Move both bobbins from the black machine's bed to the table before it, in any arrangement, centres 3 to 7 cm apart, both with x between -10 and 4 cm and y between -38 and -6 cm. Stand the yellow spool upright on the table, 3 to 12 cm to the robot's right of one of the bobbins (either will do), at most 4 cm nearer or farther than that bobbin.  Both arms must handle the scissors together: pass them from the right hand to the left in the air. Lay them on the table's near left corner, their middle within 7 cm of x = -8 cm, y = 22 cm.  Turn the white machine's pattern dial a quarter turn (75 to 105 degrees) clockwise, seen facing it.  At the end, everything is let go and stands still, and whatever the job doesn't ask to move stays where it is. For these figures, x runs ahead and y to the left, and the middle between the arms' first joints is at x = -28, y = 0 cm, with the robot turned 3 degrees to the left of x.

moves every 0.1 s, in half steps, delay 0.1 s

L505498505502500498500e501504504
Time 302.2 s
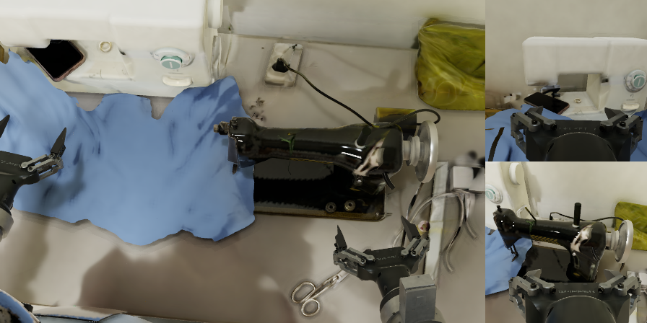C571 R549749310492559580599497513102e524708166 L413749355522525594597497477102e367722196

L523490517507498491500e503514518
L543482534512496482500e503528536
L565478545515496476500e506540554
L581474553516494469500e507548572
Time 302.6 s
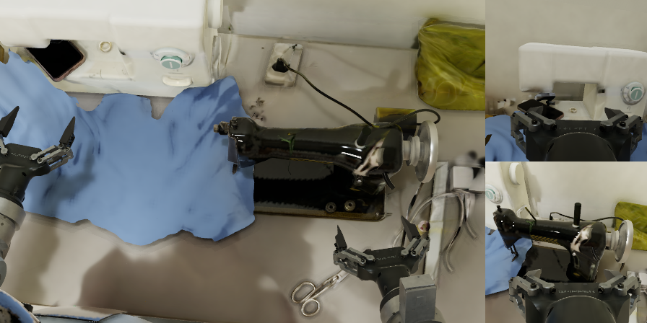C571 R549749310492559580599497513102e524708166 L420744361522514597597488480102e368727203

L595476555515494465500e509550588
L605478553515494463500e511550601
L610486546511494462500e512546611
L613498538507494463500e514540619
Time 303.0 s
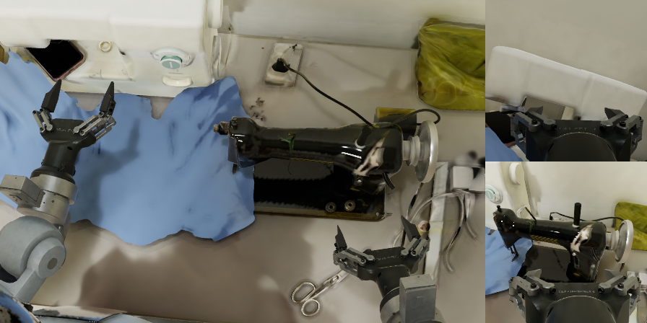C571 R549749310492559580599497513102e524708166 L437738371518499598593467483102e370735219

L608510531503494467500e514530625
L601524524498496472500e512520626
L585534518495496479500e512510624
L571542514496494484500e513500615
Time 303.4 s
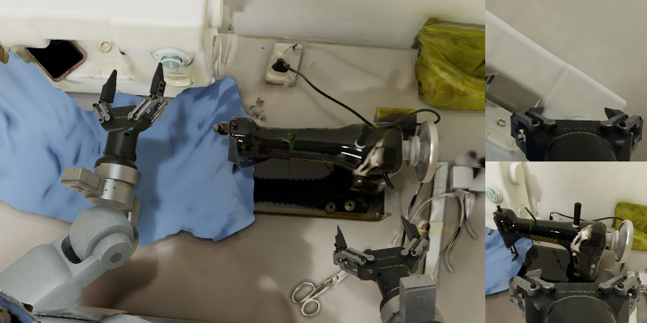C571 R549749310492559580599497513102e524708166 L457738377511494599582445487102e373741244

L554548512494494489500e511494605
L538550511493496493500e509488592
L524540509495496495500e505486574
L511532508e504488554
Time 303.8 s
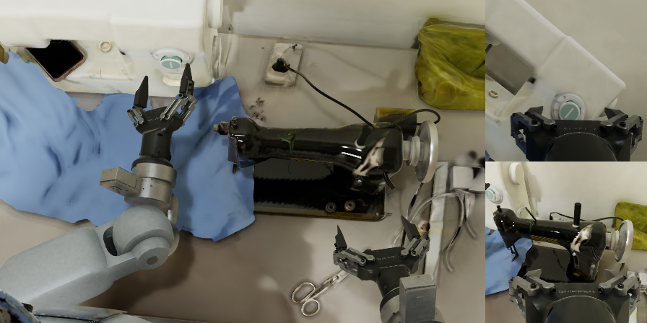C571 R549749310492559580599497513102e524708166 L467748380506498600577436494102e375740265

L505520505498498500500e503492532
L499512504e500496514
hold
hold
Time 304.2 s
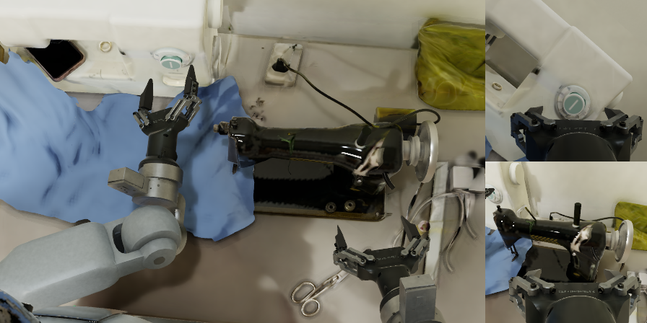C571 R549749310492559580599497513102e524708166 L468750381505499600577436496102e376739271

hold
hold
L501498506500500500474
L500498512500500500474
L499498510500500500481e511510476
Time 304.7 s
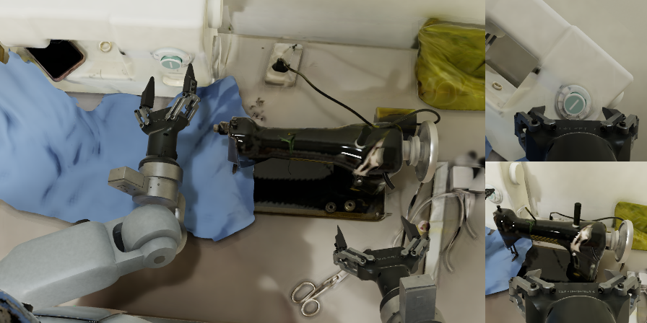C571 R549749310492559580599497513102e524708166 L468750382505499600577436496081e376739270

L499498510500500500495e515514465
L497504510
L497502510
L499500510
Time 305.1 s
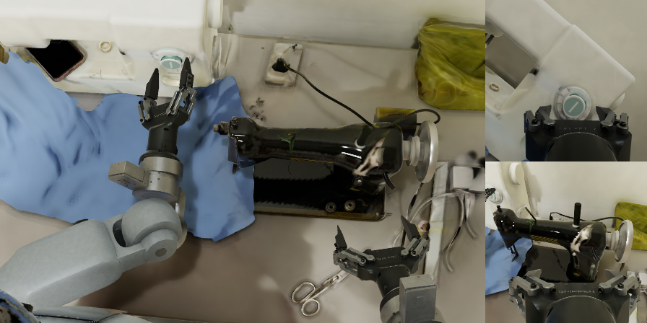C571 R549749310492559580599497513102e524708166 L468750384505499600577436496077e378741267

L502498512e515508480
L500498512e518510473
L497504507
L497502508
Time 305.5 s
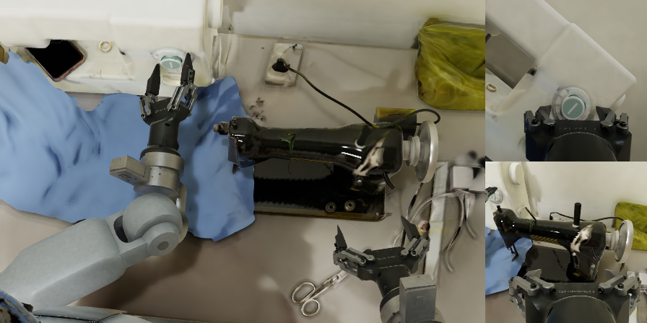C571 R549749310492559580599497513102e524708166 L468750386505499600577436496076e380742265

L501500510
L499498510e510504488
L499498510e512506486
L500500500
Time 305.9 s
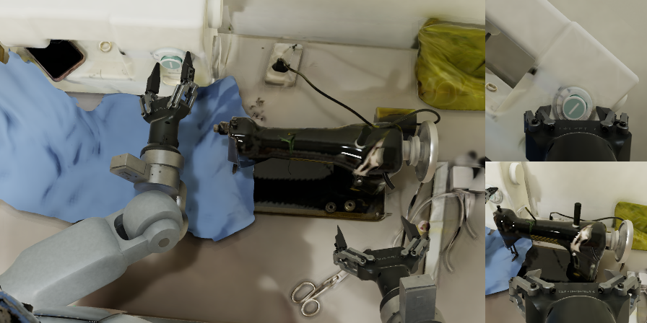C571 R549749310492559580599497513102e524708166 L468750386505499600577436496077e381742264

hold
L500500498
hold
hold
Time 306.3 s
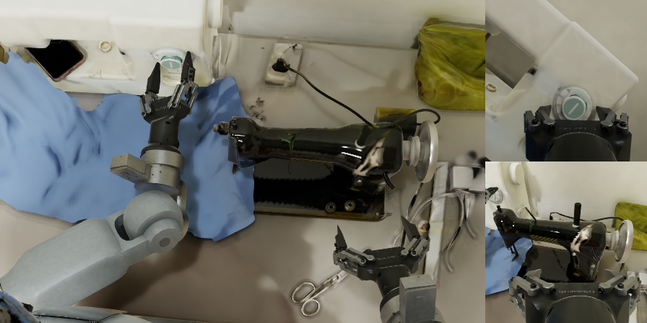C571 R549749310492559580599497513102e524708166 L468750386505499600577436496077e382742263

L498498498
L495498495
L497498494500500500471
L496500499500500500471
L496500501500500500480
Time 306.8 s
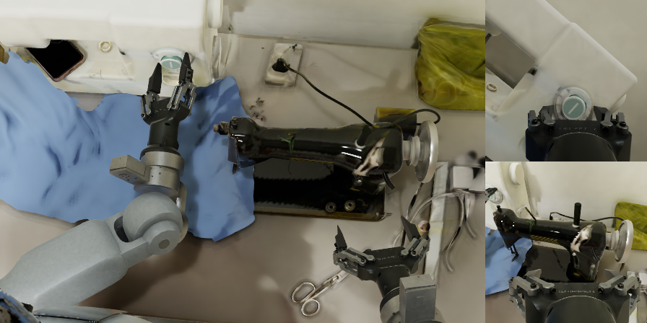C571 R549749310492559580599497513102e524708166 L468750386505499600577436496062e382742262

L498500500500500500487
L498500500500500500487
L498500500500500500487
L498500500502500526490
L498500500504500552490
L498500500505500574490
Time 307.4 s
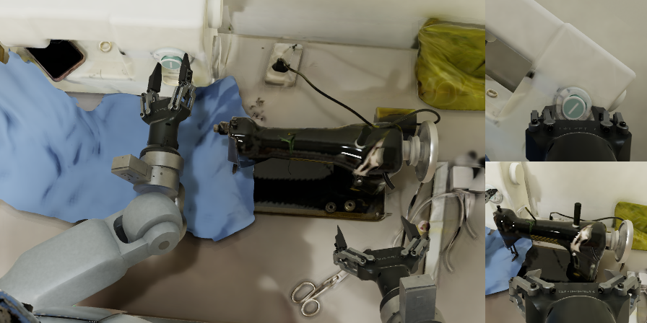C571 R549749310492559580599497513102e524708166 L468750386505499600585447495062e381742264

L498500500507500588490
L498500500508500596490
L498500500509500600490
L498500500509500600490
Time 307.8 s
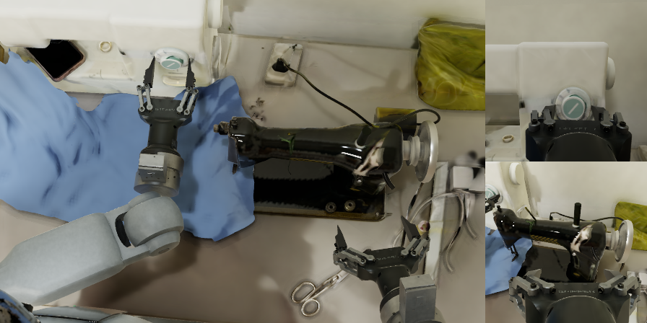C571 R549749310492559580599497513102e524708166 L468752386507498600598520494062e378739272

L498500500508500598490e485474561
L500498500506500584490e488474556
L500498500506500570490
L500498500503500536490
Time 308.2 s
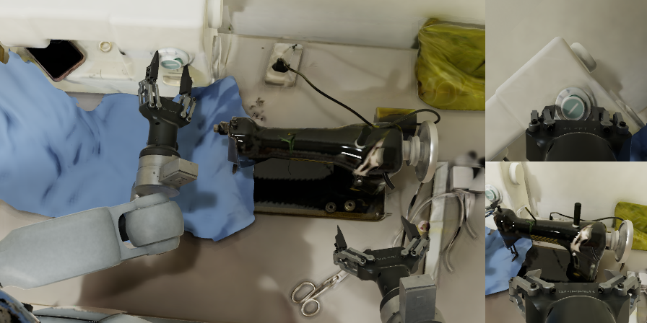C571 R549749310492559580599497513102e524708166 L467752386508498600567574496062e376735281

L500498500501500510490
hold
hold
L500500500502500500517
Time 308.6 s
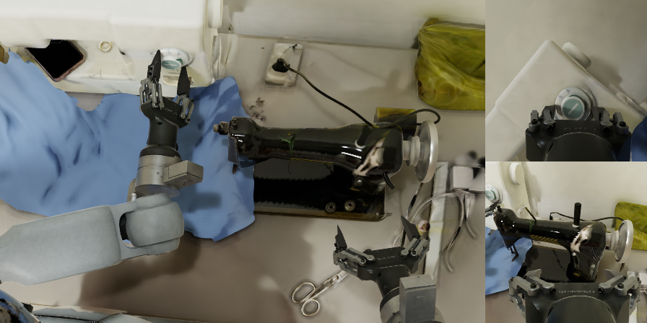C571 R549749310492559580599497513102e524708166 L467752386508498600564577496062e376734283

L500500500502500500517
L500500500500500502514
hold
hold
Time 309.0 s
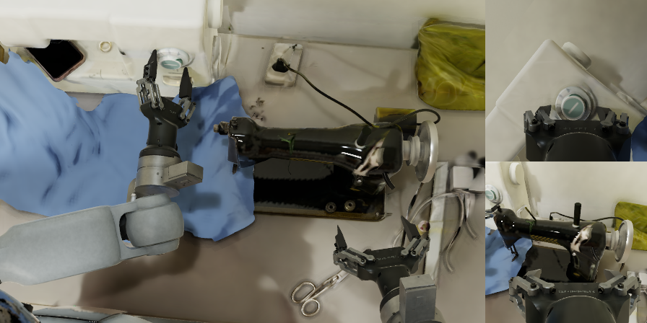C571 R549749310492559580599497513102e524709166 L466752386508498600563577497077e375734283

hold
hold
R494518489496514503460 L499500478
R486534476490528503460 L498500456
R469546466489530508460e439470473 L497508436490512503500
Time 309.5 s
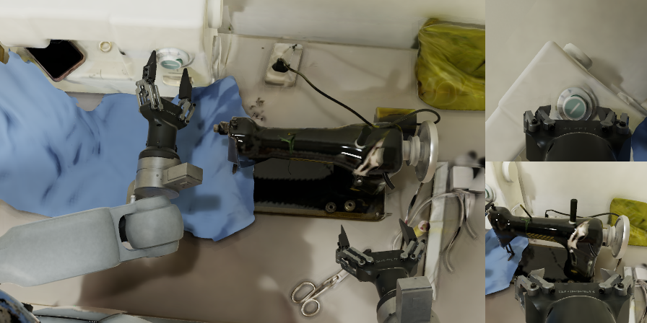C571 R550752309498561579600497505083e520708165 L466752383508497600564577497077e374733283

R464548465493526507463e451456469 L496508430484522504500
R471544468493518505475 L496500444486520504500
R471544468493520505487 L499506441484522504500
R473550466491526505500e457470484 L497506440485526506500
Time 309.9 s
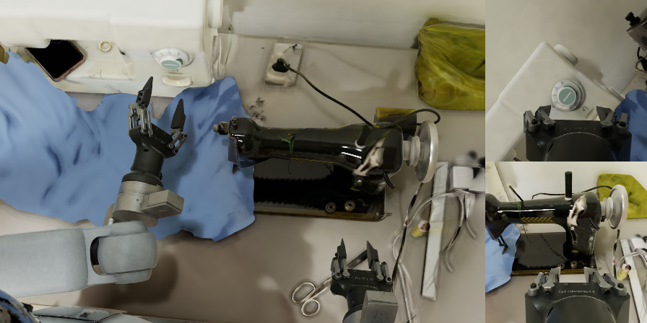C571 R545763301512566574599499485038e508702160 L465754370523509597559578479077e360728282

R474540474493520507500e489468483 L495510452486520504500
R472538474493520505500 L497512452484522504460
R475546467491528505500 L494518444481528507460
R471550468489534508500e464496501 L490520443479532507470
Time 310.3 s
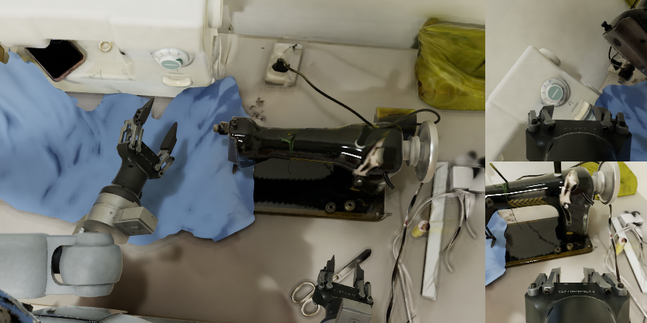C571 R541771295523571567594501467038e501699159 L463759358538523589549577459048e347716286

R476550471489534508500e500502500 L494516448479532507489e437414523
R475548479489530508500 L492510457479532509500e443412525
R479546483489530508500 L494510456479532507500
R482542490491532507500e511540523 L492510463479530507500
